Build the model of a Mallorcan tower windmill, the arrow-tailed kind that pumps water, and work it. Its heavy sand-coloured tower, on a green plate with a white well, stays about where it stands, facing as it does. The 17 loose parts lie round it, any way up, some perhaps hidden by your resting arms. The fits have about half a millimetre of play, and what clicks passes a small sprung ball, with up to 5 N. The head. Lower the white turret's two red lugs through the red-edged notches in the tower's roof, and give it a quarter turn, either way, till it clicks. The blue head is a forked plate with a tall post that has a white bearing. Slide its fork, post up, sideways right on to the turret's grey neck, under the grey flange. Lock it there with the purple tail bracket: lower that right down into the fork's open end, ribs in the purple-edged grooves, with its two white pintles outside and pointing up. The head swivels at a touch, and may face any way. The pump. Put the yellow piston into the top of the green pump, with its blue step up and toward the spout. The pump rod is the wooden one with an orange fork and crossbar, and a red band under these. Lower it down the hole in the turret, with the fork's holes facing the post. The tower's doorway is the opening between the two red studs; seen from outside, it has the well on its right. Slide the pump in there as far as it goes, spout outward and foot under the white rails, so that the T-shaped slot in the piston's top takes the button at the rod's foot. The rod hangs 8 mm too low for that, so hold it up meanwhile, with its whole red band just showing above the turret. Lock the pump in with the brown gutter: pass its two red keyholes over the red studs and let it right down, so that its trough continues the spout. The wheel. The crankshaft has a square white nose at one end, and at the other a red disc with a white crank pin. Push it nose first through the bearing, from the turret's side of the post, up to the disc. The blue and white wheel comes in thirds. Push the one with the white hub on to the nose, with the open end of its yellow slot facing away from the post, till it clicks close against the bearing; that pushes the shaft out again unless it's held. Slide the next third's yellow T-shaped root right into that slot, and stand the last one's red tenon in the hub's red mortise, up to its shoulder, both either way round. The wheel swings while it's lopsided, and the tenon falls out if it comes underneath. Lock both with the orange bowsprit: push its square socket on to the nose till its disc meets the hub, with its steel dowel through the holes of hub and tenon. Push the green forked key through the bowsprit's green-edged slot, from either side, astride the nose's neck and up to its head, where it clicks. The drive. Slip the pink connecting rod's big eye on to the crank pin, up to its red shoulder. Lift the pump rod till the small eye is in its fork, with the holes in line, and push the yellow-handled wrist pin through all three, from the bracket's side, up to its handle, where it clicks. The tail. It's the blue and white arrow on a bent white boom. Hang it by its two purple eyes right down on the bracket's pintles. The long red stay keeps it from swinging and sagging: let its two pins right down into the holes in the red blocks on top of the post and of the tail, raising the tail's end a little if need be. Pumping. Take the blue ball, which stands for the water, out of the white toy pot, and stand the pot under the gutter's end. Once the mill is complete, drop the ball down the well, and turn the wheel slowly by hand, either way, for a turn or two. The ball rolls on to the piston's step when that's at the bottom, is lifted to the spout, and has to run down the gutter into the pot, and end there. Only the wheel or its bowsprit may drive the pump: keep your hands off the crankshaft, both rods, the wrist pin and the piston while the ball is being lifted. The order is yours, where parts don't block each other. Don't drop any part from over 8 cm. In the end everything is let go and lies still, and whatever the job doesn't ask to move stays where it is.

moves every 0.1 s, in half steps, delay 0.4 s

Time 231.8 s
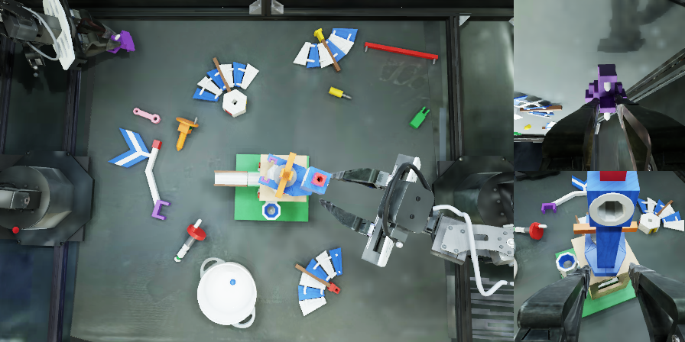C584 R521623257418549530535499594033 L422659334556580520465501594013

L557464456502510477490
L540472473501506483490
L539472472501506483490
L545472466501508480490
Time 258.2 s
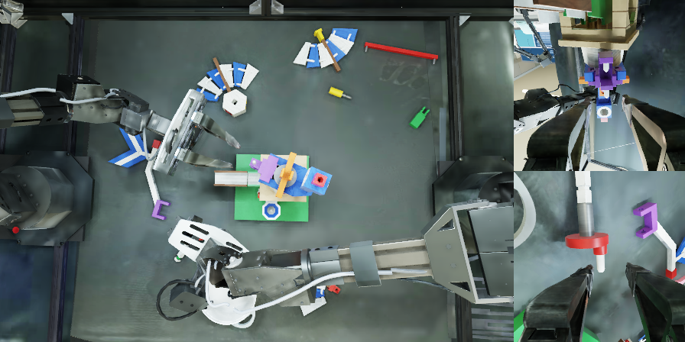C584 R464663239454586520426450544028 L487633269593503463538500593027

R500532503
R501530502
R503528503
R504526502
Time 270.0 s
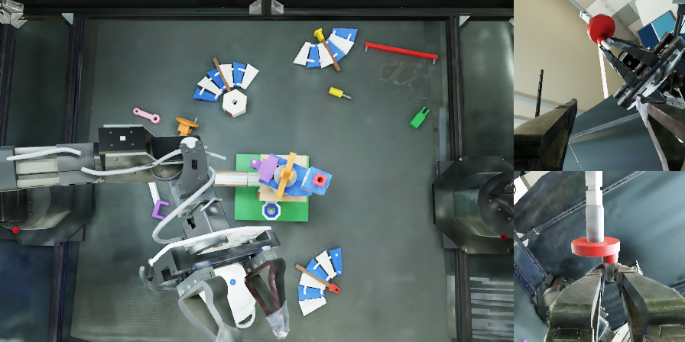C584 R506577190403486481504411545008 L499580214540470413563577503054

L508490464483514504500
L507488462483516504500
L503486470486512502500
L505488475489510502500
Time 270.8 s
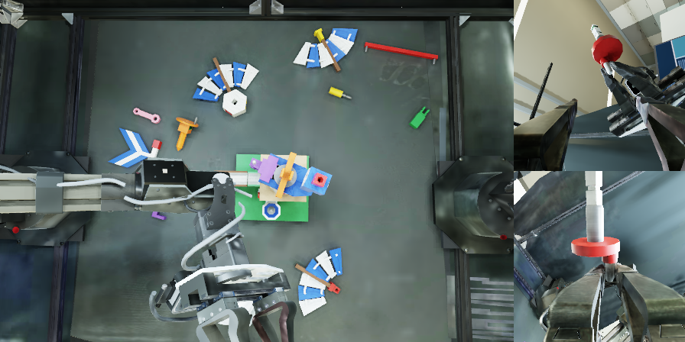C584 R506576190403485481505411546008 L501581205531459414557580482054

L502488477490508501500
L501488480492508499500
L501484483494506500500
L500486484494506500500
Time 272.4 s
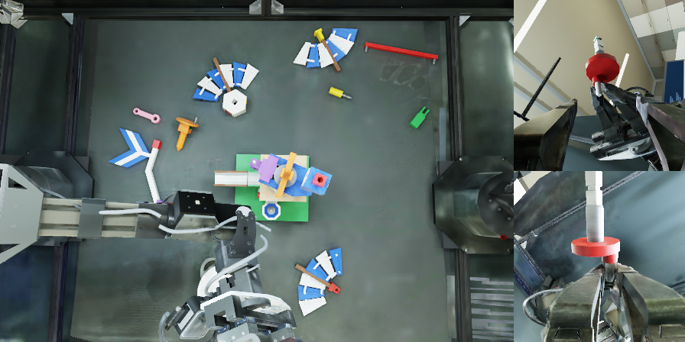C584 R506576189403485481505411546008 L503583196523449417547580464054

L497484487496504498500
L498484491
L499484493
L500484494
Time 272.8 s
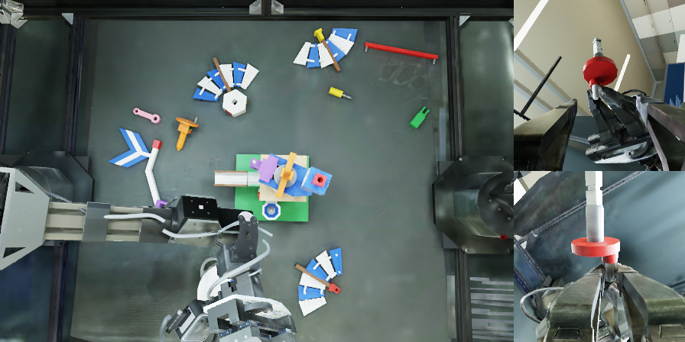C584 R506576189403485481505411546008 L503584195522448418546580461054

L498482494
L496482493
L498486494
L499490498
L499494498
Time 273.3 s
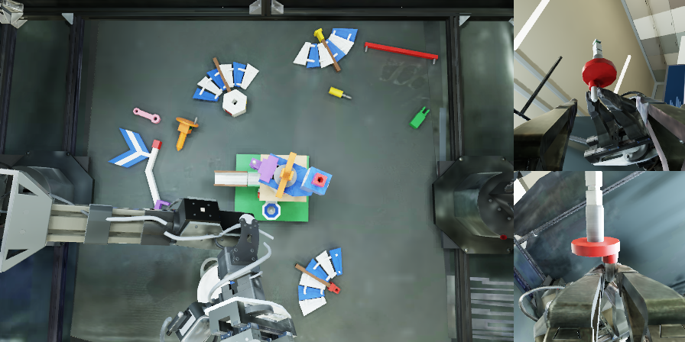C584 R506576189403485481505411546008 L503583194522447418545580460054

L498496501
L498496501
L498496501
L498496501
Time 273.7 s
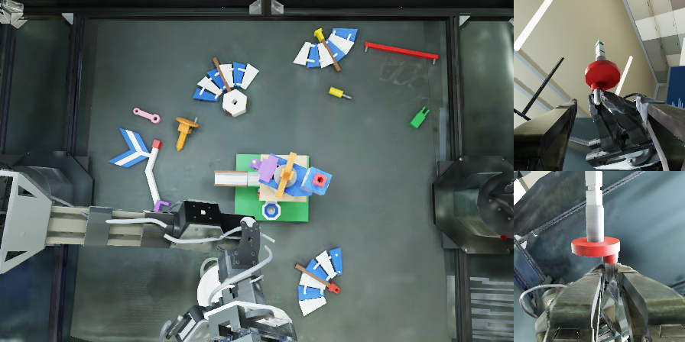C584 R506576189403485481505411546008 L503583193521446418545579460054

L498496501
L498496501
L498496501
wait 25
L503490482497498497500
L504480465498496494500
L504478456499496493500
L503486470
L509484471
L512478465
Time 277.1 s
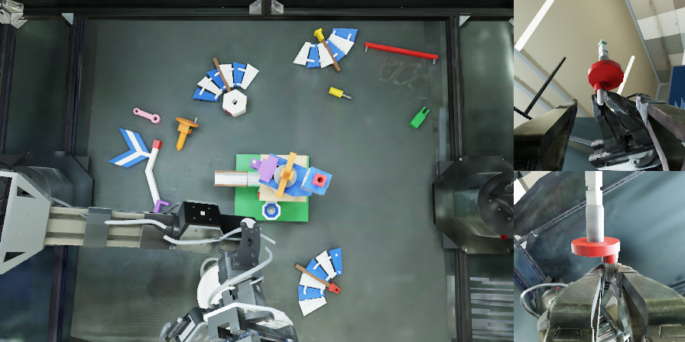C584 R506576189403485481505411546008 L503580192521445419547578459054

L512482468
L506490473
L508500488
L507502496
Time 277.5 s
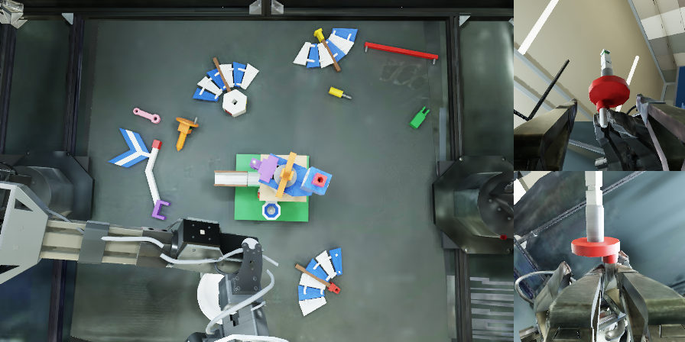C584 R506576189403485481505411546008 L504577186520445419549577459054

L507508499
L506508500
L507510499
L506508500
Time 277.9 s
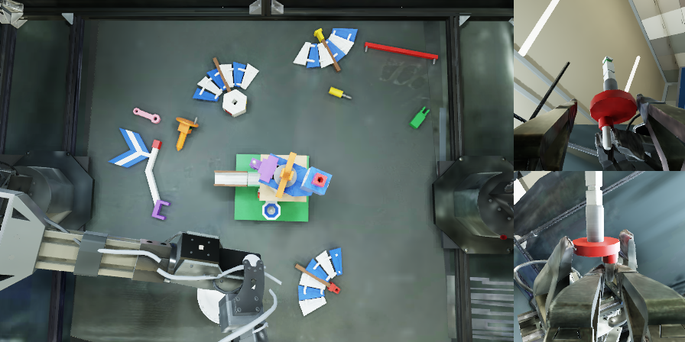C584 R506576189403485481505411546008 L504574182519445419550577460054

L507508502
L504508499
L502504499
hold
L500502500500500500460
L500500500499500498460
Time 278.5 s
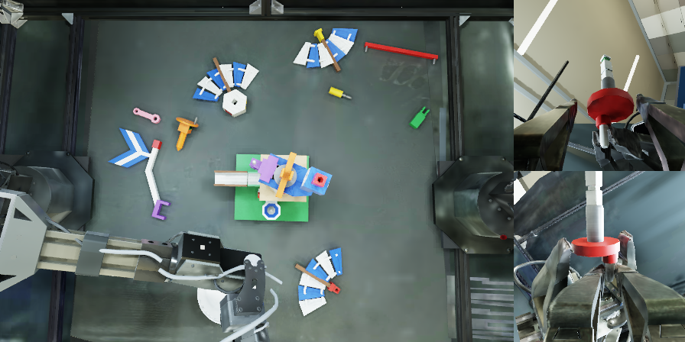C584 R506576189403485481505411546008 L505575182520445419549577460054

L500502500500500500460
L500500500500500500460
L501498502500498500460
hold
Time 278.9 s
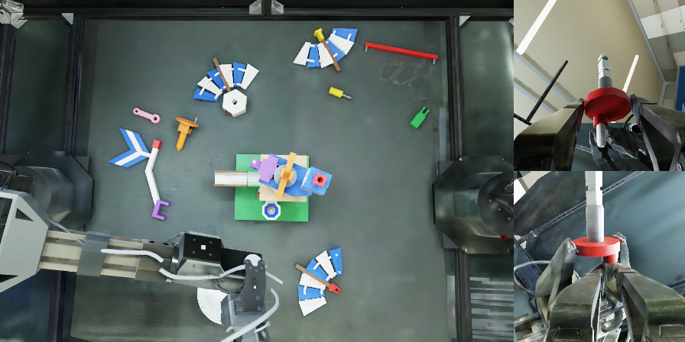C584 R506576190403485481505411546008 L505575182520445419549577460042

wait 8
R498500501500500500514
R498502501500500500514
R500500500500500500511
hold
hold
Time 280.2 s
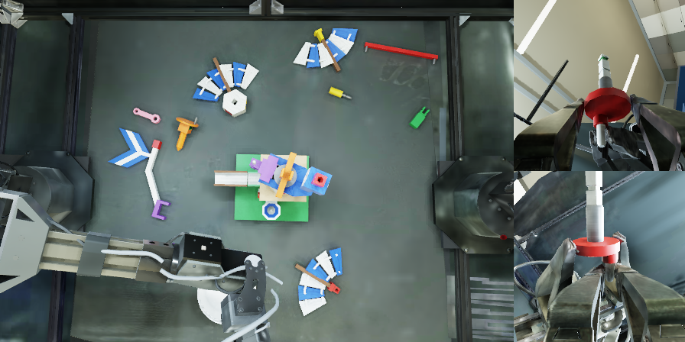C584 R506576189403485481505411546009 L505575182521444419549577460042

hold
hold
R507502505
R514504504
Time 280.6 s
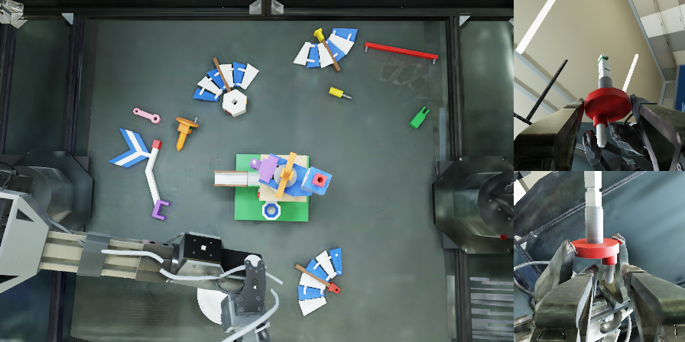C584 R506576189403485481505411546020 L505575182521445419549577460042

R521504503
R523504502
R520506499
R518504500
R518504500
R517506498
R516504500
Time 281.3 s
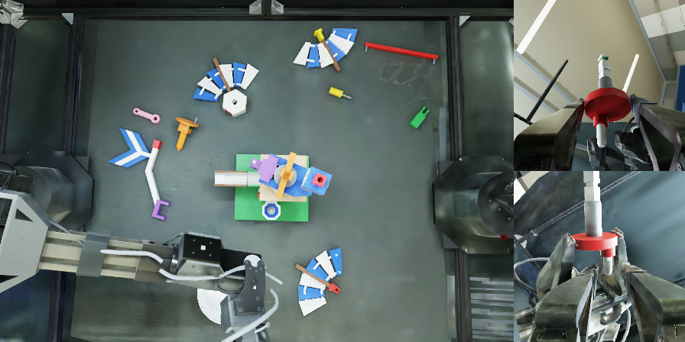C584 R508576190403485482505412547020 L505575182521444419549577460042

R517504498
R517506498
R514506498
R514506498
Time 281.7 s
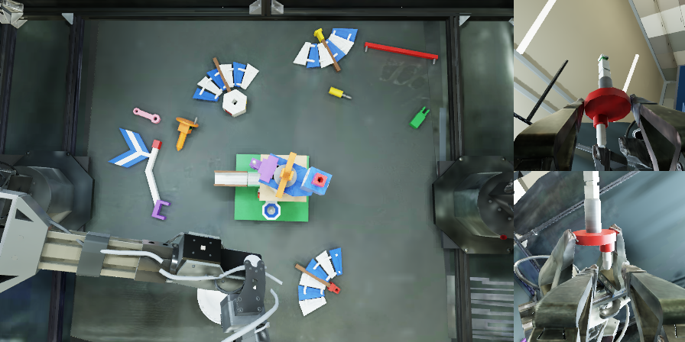C584 R510576191403485482505412547020 L505575182521445419550577460042

R514506498
R514504498
R514506498
R514506498
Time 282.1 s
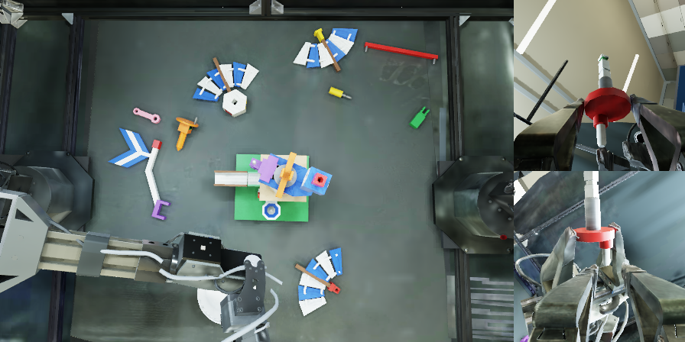C584 R512577191403484482505412547020 L505575182521445419550577460042

R514504498
R514506498
R514506498
R511506498
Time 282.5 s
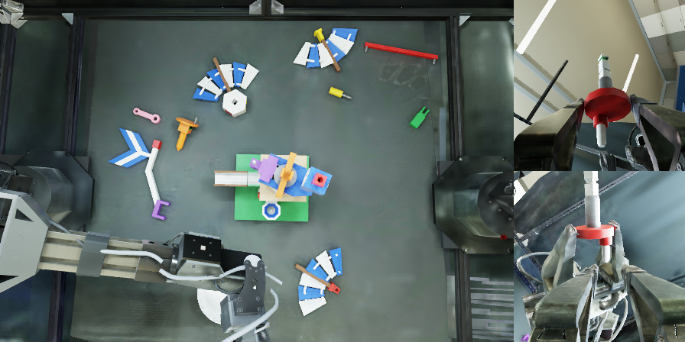C584 R513577192403484482505412547020 L505575182521445419550577460042

R507504496
R506504498
R505506496
R505504496
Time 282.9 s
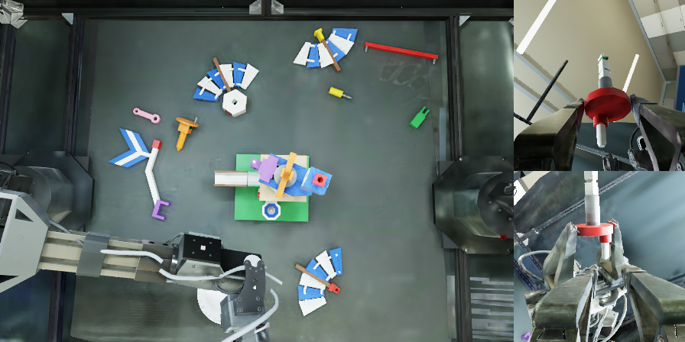C584 R515577192403484482505412547020 L505575182521445419550577460042

hold
hold
hold
hold
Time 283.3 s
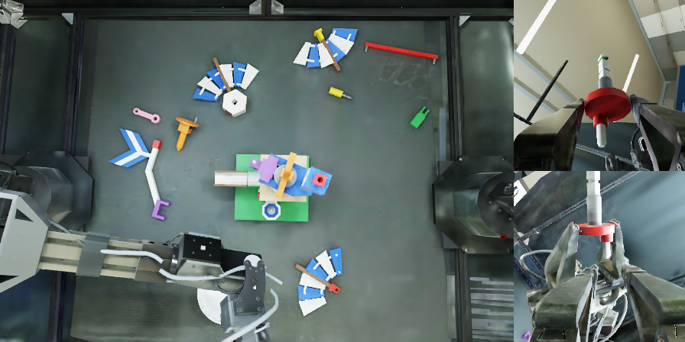C584 R515577191403485481505411546020 L505575182521445419550577460041

hold
L495502515495494515490
L489502530488490529490
L486504542486486539490
L486506544484484540490
L484514546486484542490
L481520545484484543490
L481524548486484544490
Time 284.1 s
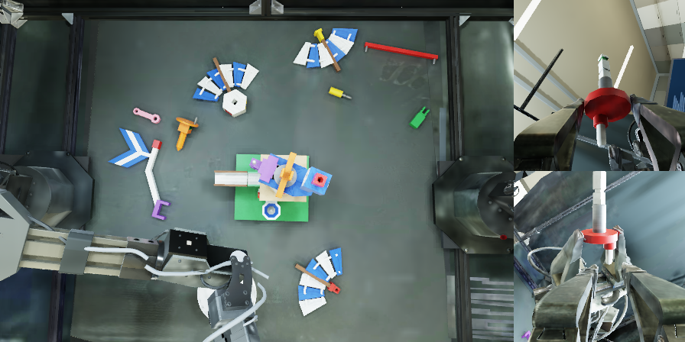C584 R515578191403485481505411546020 L503575186532444423541581458041

L481526548486486544490
L484532551486486544490
L483536554486484544490
L486542563486484544490
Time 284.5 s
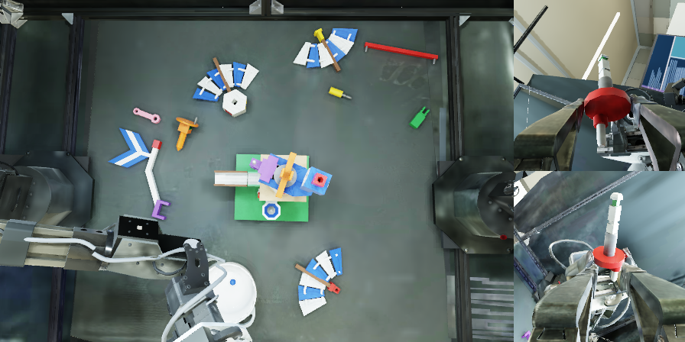C584 R515578191403485481505411546020 L500576195553448433525585454041

L487544570486484544490
L493548580487484543490
L496550583489486539490
L498544568492488531490
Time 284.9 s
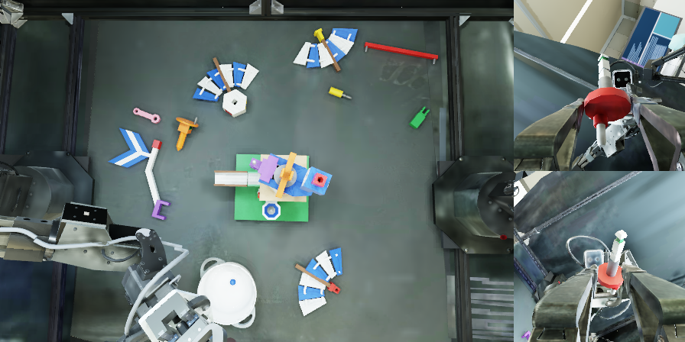C584 R515578191403485481505411546020 L496580204570458442507585447041

L501544565492490528490
L502546570491490529490
L502548575492490531490
L503548580492490531490
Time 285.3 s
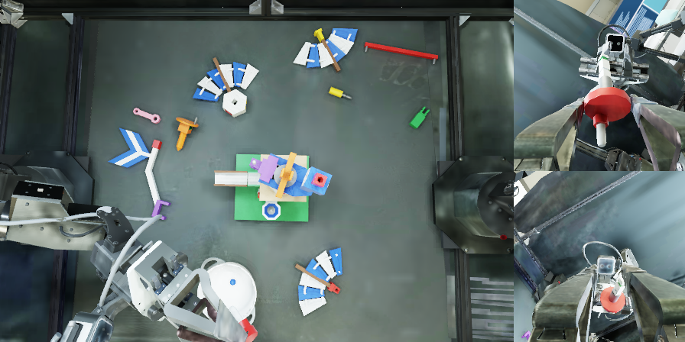C584 R515577191403485481505411546020 L494584216581469450495581441041

L503550580494490532490
L503550582492490531490
L505538554497492521490
L503540556496492522490
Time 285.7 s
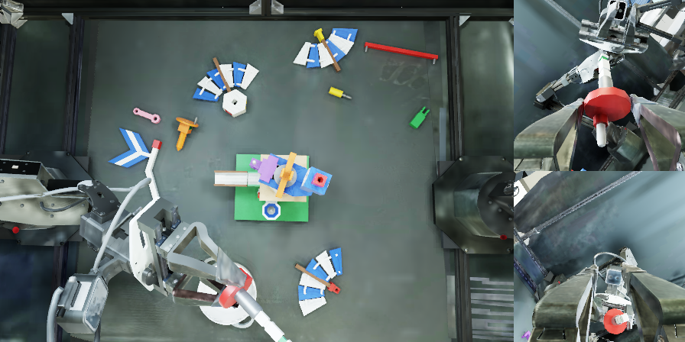C584 R515577191403485481505411546020 L493589228588480457486575436041

L503544561494492527490
L501548581494490529490
L504536560496492520490
L506530559496492520490
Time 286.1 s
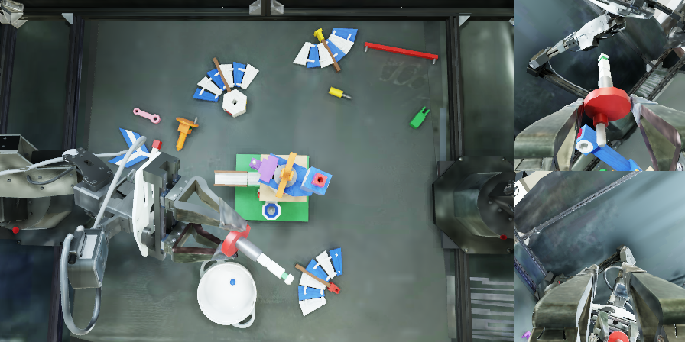C584 R515577191403485481505411546020 L492594240592492462478569431041

L507532563494492524490
L506532574494490524490
L505530573496490522490
L504530563496492520490
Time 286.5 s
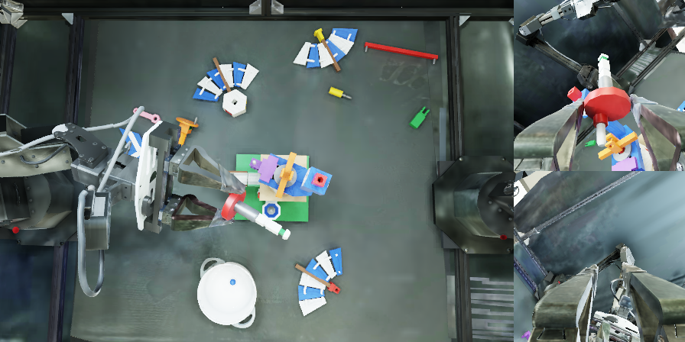C584 R515577191403485481505411546020 L491600251594503467472562427041

L505528554497494518490
L505526546498494515490
L507524539496494514490
L509520529498496510490
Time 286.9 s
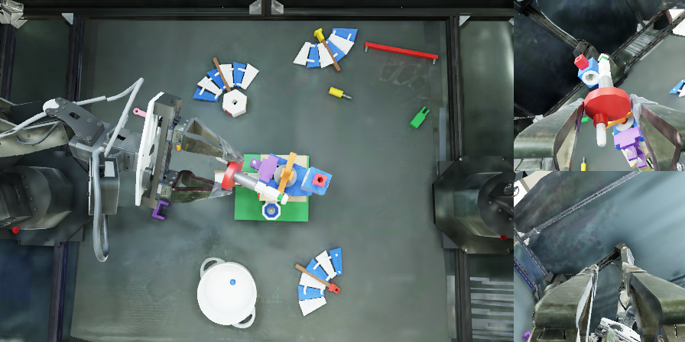C584 R515577191403485481505411546020 L490604262595514472469555423041

L514518519498498507490
L522512510
L525510505
L527510500
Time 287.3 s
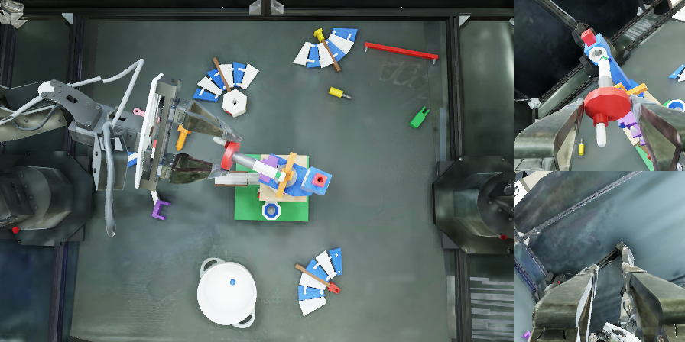C584 R515577191403485481505411546020 L489606268595520475468552421041

L527510498
L524510497
L520508501
L515510505
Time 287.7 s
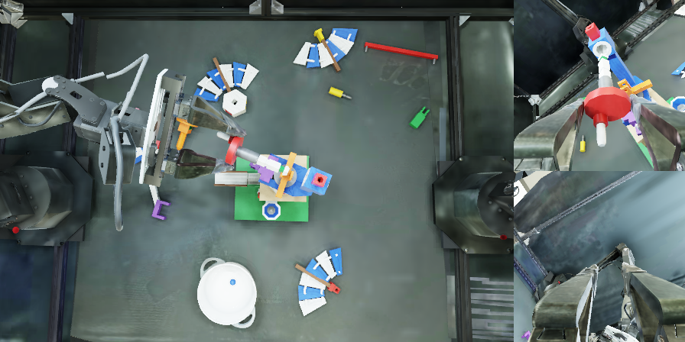C584 R515577191403485481505411546020 L491606269595521475468552421041

L514510504
L511510504
L511510504
L510506502
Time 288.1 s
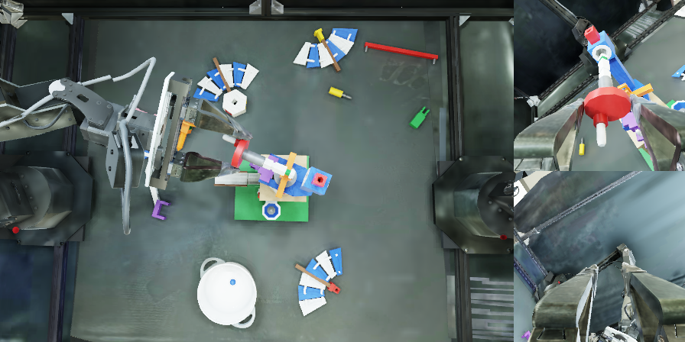C584 R515577191403485481505411546020 L493606268595521475468552421041

L506504500
hold
hold
hold
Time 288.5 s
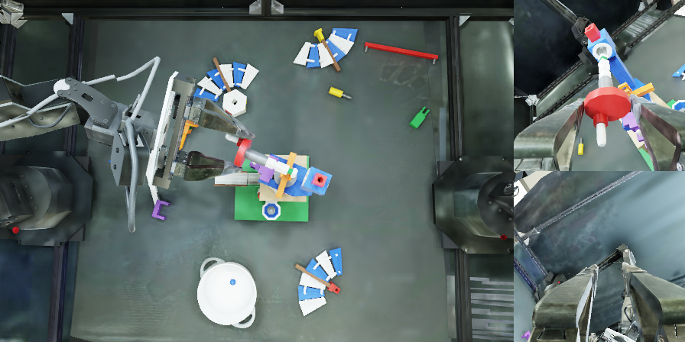C584 R515577191403485481505411546020 L494607268594521475467551420041

hold
L506500498
L511498498501500502490
L512498495
L507498496
hold
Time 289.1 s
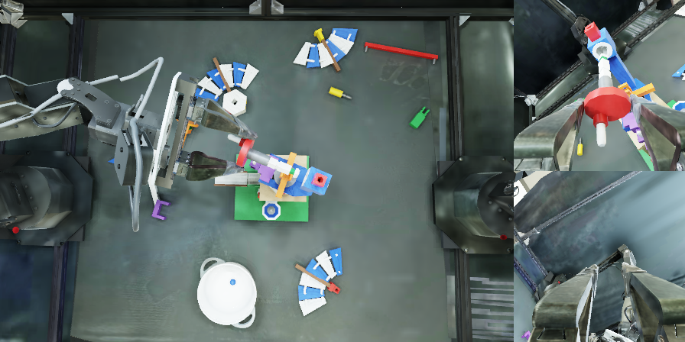C584 R515577191403485481505411546020 L494608268594522475467550420041

hold
hold
hold
hold
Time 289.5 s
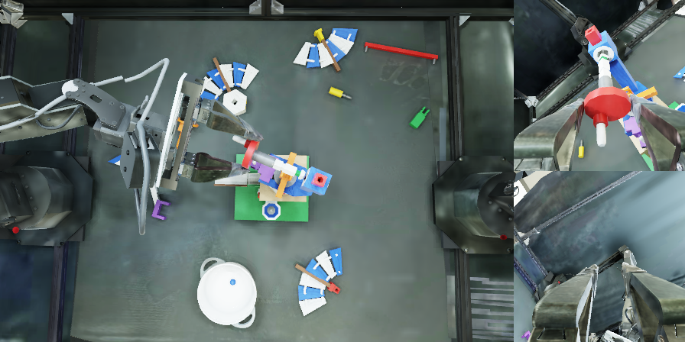C584 R515577191403485481505411546020 L496607268594522475467551421041

L503502500
L506500498
L509500495
L509498495
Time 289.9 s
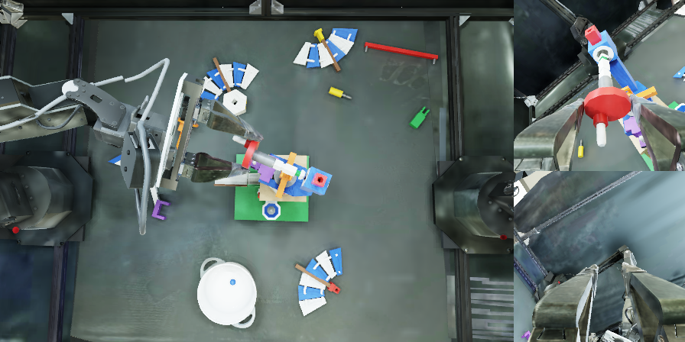C584 R515577191403485481505411546020 L496607268594523475467551421041

L510496496
L510496496
L507498496
L503498497
hold
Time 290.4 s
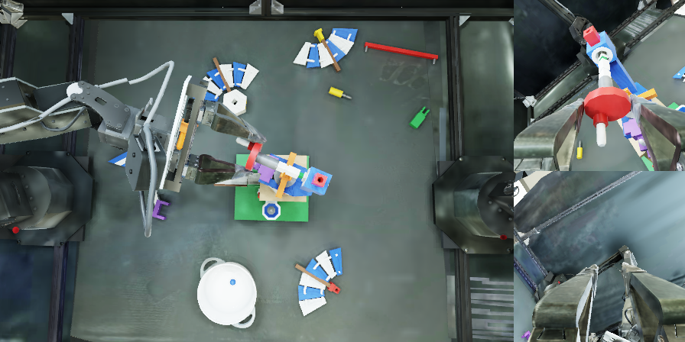C584 R515577191403485481505411546020 L498608267594523475466551421041

hold
hold
L510498496
L518498493
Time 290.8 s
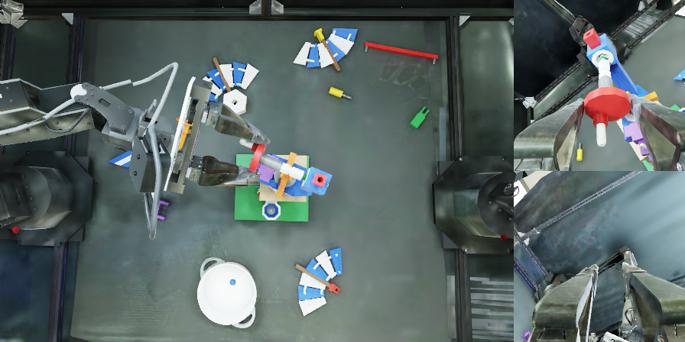C584 R515577191403485481505411546020 L499608266594523475466551420041

L525498489
L525498489
L525498489
L526498490
L526498490
L526498490
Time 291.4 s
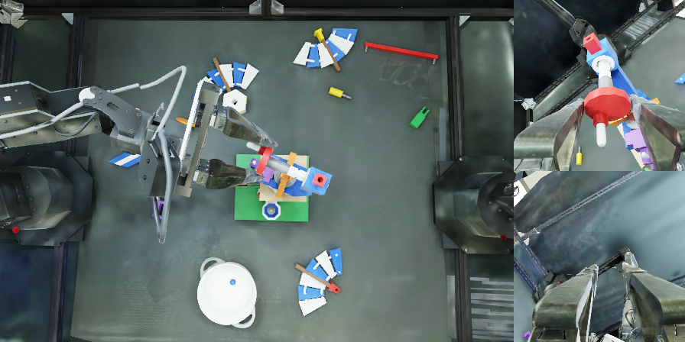C584 R515577191403485481505411546020 L502608265594523475467550420041

L526498488
L528498489
L526496490
L522500489
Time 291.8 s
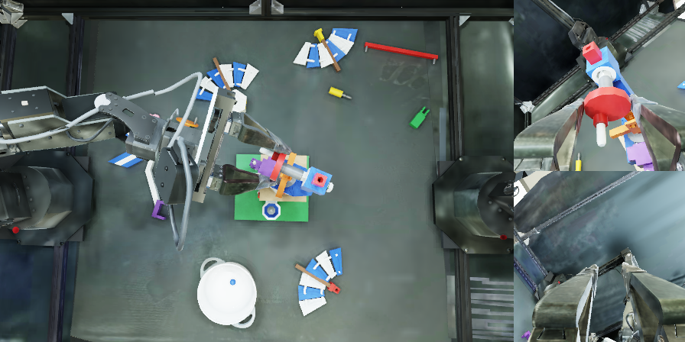C584 R515577191403485481505411546020 L506608263594523475466550420041

L516498494
L513498494
L513498494
L512500495
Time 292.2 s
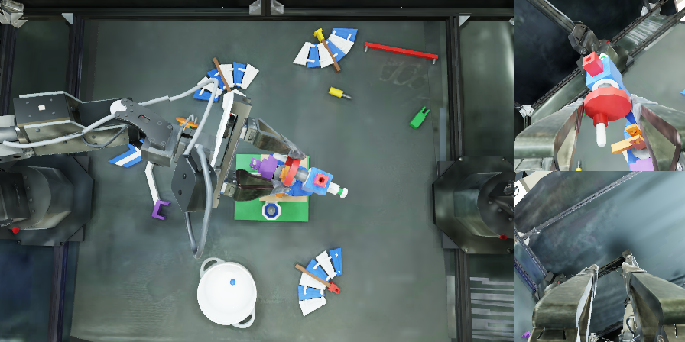C584 R515577191403485481505411546020 L511607261594522475467550420041

L506496495
L502498493
L502496487
L502494485502504499490
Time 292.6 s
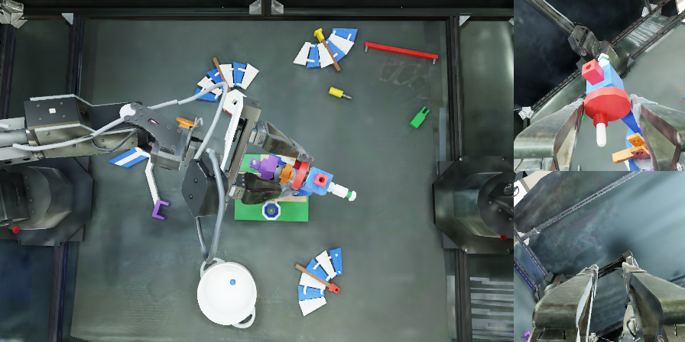C584 R515577191403485481505411546020 L514607260594523475467550420041

L501496486
L499496487
L501496486
L501496489
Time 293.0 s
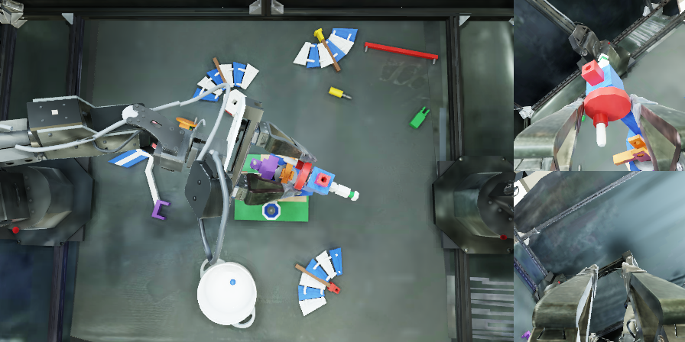C584 R515577191403485481505411546020 L514607260594523476467550420041

L501496489
L501496489
L501498489
L501496489
L499496490
L501498492
L500496497
L500496497
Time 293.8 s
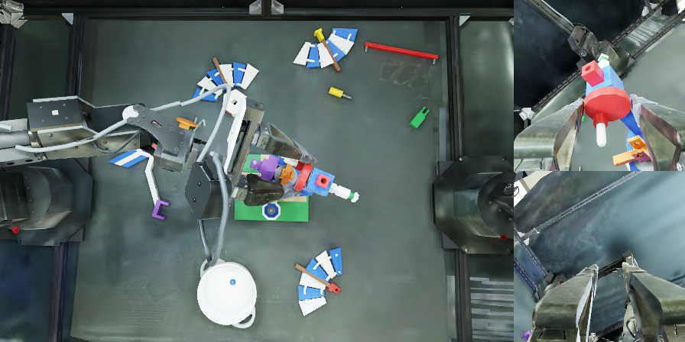C584 R515577191403485481505411546020 L514607260594523475467551421041

hold
L500500497500500500515
L500498497500500500515
L500498497500500500513
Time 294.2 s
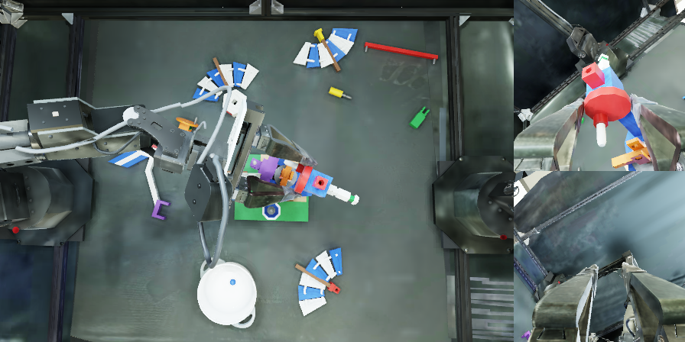C584 R515577191403485481505411546020 L514607259594523474466551421041

L498504515
L497506518
L497504518
L498506515
L483500517
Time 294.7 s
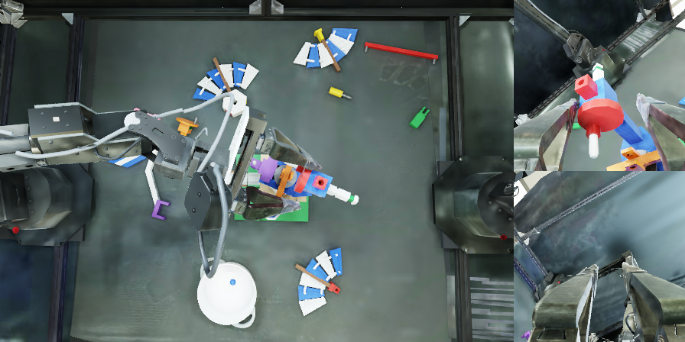C584 R515577191403485481505411546020 L515606256593522472465551422055

L472498516
L474494512
L477496510
L475500508
L475500508
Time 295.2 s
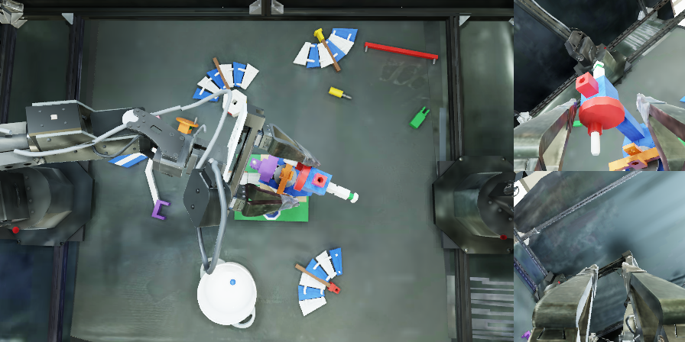C584 R515577191403485481505411546021 L513606258594522473466551421055

L477500510
L480502507
L480502507
L481502509
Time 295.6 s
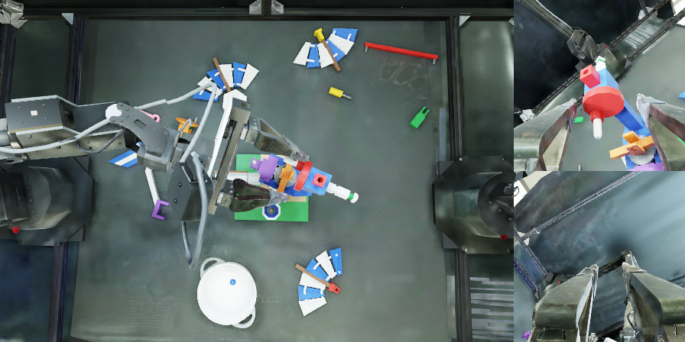C584 R515577191403485481505411546021 L509605260594522474466551421055

L484502506
L490506506
L494506502
L497508503
